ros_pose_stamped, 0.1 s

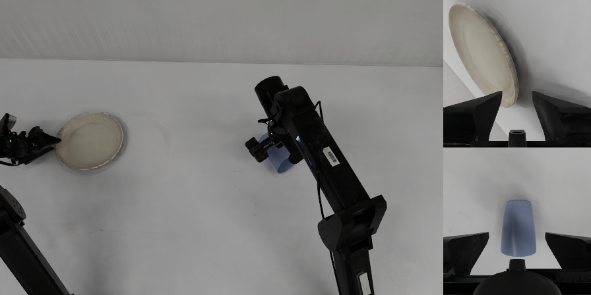R 459 -127 105, 22 -5 -97, 58 -79 17, 88. L 471 504 26, 47 -53 -70, -20 71 -67, 44. Camera 12 -10 881, 48 3 -88, 4 -100 -1
right_pose: {position: {x: 0.4594, y: -0.1273, z: 0.1046}, orientation: {x: 0.942, y: 0.315, z: 0.100, w: 0.057}}
right_gripper: {position: 0.0882}
left_pose: {position: {x: 0.4708, y: 0.5039, z: 0.0258}, orientation: {x: -0.181, y: 0.905, z: -0.332, w: 0.196}}
left_gripper: {position: 0.0444}

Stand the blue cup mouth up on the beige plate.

right_pose: {position: {x: 0.4585, y: -0.1304, z: 0.0983}, orientation: {x: 0.942, y: 0.315, z: 0.099, w: 0.058}}
left_pose: {position: {x: 0.4705, y: 0.5035, z: 0.0245}, orientation: {x: -0.181, y: 0.906, z: -0.328, w: 0.197}}
left_gripper: {position: 0.0273}
